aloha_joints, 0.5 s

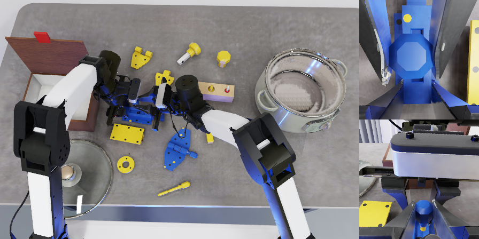R joints 36 134 85 31 -45 -18, 414 132 84, 14 96 -25, 99 -14 4, 19. L joints -12 128 100 -58 15 87, 417 171 19, -4 -26 -96, -99 16 0, 28. Camera 2 1 882, 41 0 -91, 1 -100 1
[-0.202, 2.236, 1.739, -1.020, 0.263, 1.515, 0.32, 0.622, 2.346, 1.477, 0.546, -0.785, -0.309, 0.21]

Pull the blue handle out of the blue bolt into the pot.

[-0.202, 2.236, 1.739, -1.020, 0.263, 1.515, 0.00, 0.508, 2.251, 1.490, 0.345, -0.786, -0.362, 0.00]
